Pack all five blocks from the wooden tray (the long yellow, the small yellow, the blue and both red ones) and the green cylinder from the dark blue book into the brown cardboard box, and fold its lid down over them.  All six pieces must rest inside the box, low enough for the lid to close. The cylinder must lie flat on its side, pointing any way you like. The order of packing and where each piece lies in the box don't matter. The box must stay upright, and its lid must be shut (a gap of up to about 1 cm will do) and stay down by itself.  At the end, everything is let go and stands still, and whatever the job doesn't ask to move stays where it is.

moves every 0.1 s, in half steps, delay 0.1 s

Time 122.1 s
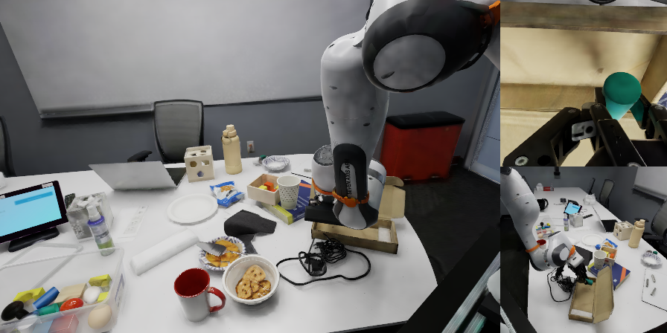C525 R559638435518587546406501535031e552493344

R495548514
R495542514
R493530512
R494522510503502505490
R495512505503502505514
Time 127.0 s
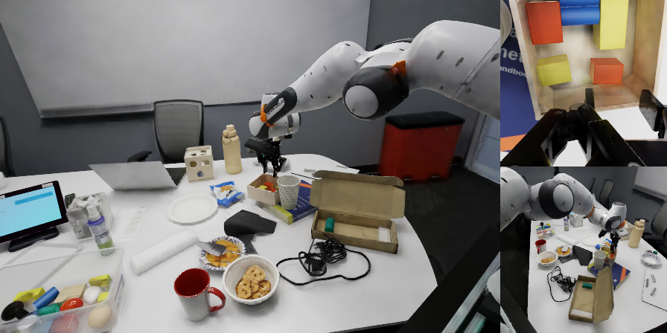C525 R511623497493599514423485563049e569517390

R481502488494500501500
R484504492
R490506494
R495504497
hold
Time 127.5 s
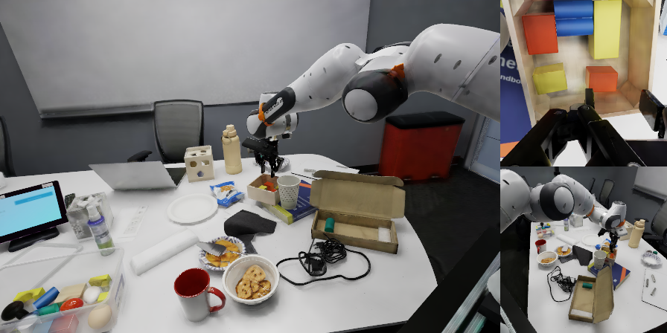C525 R508623496492599512423486563049e569518390

hold
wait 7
R500510500
R500520502
R499536504
R496548507
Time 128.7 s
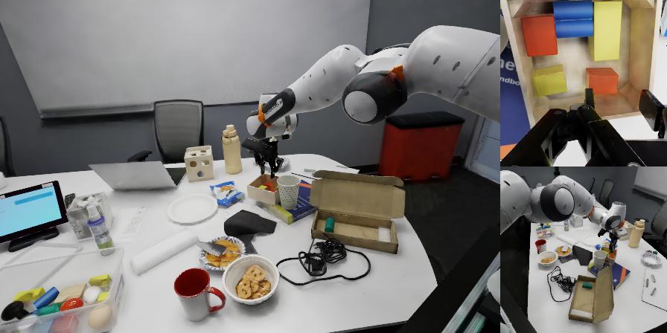C525 R508624495492599512423487563049e569520390

R494558508
R492560508
R490554509
R488548509
R488538509
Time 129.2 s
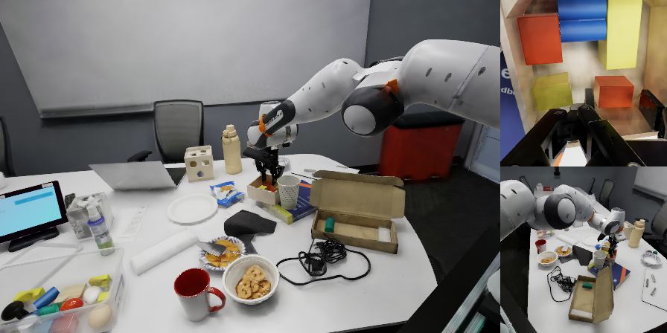C525 R509633495494599511423488563049e569526391

R488534509
R489524507
R491518504
R491510504501500506460
R491506506503500505460
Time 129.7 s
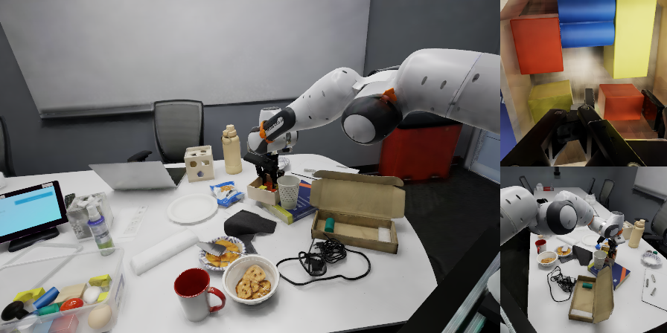C525 R509638495494599510423489563047e569531392

R491504506503500505460
R491502506503500503464
R498494499503500503464
R504486493503500503464
R515468484
